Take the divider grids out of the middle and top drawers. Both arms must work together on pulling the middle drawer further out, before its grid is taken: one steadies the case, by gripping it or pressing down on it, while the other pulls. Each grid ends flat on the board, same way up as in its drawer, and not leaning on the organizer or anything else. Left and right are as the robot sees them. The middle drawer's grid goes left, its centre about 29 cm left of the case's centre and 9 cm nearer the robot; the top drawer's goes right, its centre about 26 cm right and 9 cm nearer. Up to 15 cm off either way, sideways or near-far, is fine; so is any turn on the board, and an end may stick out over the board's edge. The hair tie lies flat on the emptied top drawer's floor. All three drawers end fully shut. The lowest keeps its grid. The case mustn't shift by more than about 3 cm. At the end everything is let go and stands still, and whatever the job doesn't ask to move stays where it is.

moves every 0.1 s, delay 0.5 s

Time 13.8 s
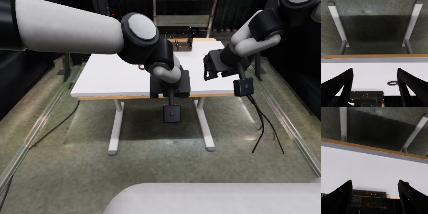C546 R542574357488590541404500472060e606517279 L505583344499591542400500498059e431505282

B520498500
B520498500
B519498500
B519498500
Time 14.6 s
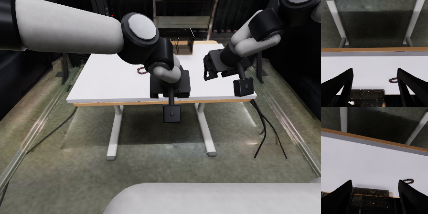C546 R542575358488590541404500471060e607518281 L505584344499591542400500497059e431506282

B520499500
B520499500
B519498500
B519498500
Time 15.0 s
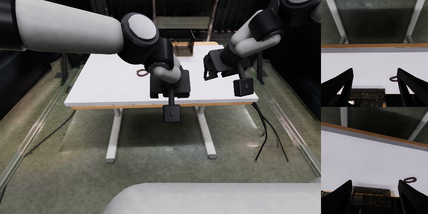C546 R547578358489590541404500474060e611521279 L510587345500591542400500500059e435509285

B519498500
B519498500
B520499500
B520499500
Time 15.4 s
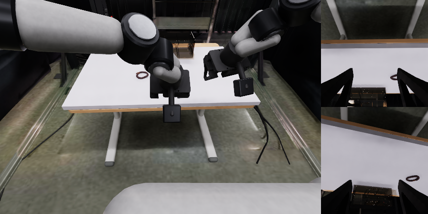C546 R544572360488590541404500472060e609515283 L507581347499591542400500497059e433503285

B520498500
B519498500
B519498500
B519498500
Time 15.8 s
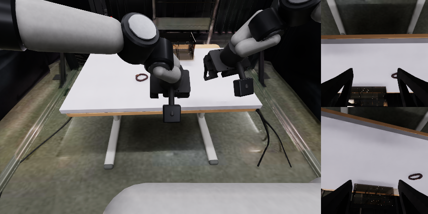C546 R543576357488590541404500472060e608519279 L506584343499591542400500498059e432506281

B519498500
B520499500
B520499500
B520499500
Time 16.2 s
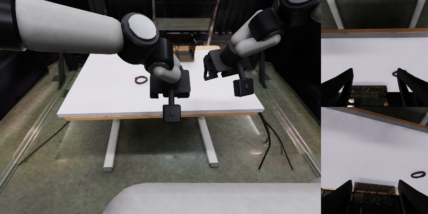C546 R542576355488590541404500472060e607519277 L505584341499591542400500498059e431507279

B519498500
B519498500
B519498500
B519498500
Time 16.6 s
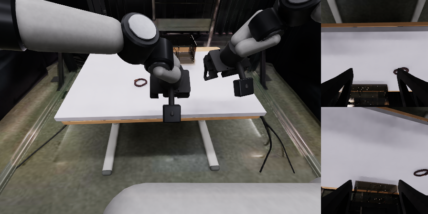C546 R544574358488590541404500472060e609517280 L507583344499591542400500498059e433505283

B520498500
B520498500
B520498500
B520499500
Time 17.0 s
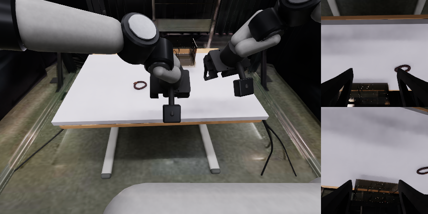C545 R541576358488590541404500471060e607519281 L505585344499591542400500497059e431507282

B519499500
B519499500
B519498500
B519498500
